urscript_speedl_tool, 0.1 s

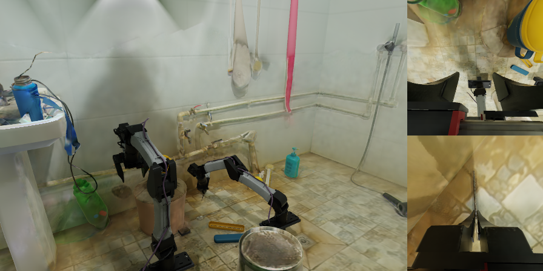R 3 940 1580, 16 77 62, 97 1 -25, 5. L -319 557 1068, -21 89 41, 88 -1 48, 87. Camera 958, 0 32 95, 100 0 0

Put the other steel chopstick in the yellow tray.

speedl(in_tool([0.039, -0.004, -0.134, 0.03, 0.03, 0.01]), a=5) # right
rq_move(255) # right
speedl(in_tool([0.000, 0.000, 0.000, 0.00, 0.00, 0.00]), a=5) # left
rq_move(0) # left
